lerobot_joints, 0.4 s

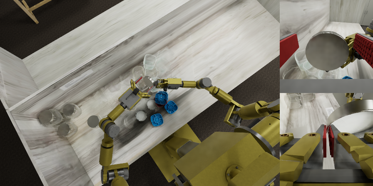R joints -93 94 -114 101 84 -33 15, 533 -29 239, 55 82 13, 6 -19 98, 4. L joints -118 -81 128 -101 -70 50 39, 534 -5 321, 22 -95 -21, -97 -23 1, 82. Camera 333 186 1257, 18 -12 -98, -57 -82 0
{"right_j1.pos": -93.0, "right_j2.pos": 93.9, "right_j3.pos": -114.0, "right_j4.pos": 100.7, "right_j5.pos": 84.4, "right_j6.pos": -32.8, "right_j7.pos": 14.7, "right_grip.pos": 4, "left_j1.pos": -118.3, "left_j2.pos": -81.1, "left_j3.pos": 127.8, "left_j4.pos": -100.5, "left_j5.pos": -70.4, "left_j6.pos": 49.9, "left_j7.pos": 39.0, "left_grip.pos": 99}

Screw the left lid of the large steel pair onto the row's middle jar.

{"right_j1.pos": -93.0, "right_j2.pos": 93.9, "right_j3.pos": -114.0, "right_j4.pos": 100.7, "right_j5.pos": 84.4, "right_j6.pos": -32.8, "right_j7.pos": 14.7, "right_grip.pos": 0, "left_j1.pos": -119.8, "left_j2.pos": -84.6, "left_j3.pos": 129.2, "left_j4.pos": -95.3, "left_j5.pos": -70.2, "left_j6.pos": 49.5, "left_j7.pos": 41.4, "left_grip.pos": 100}
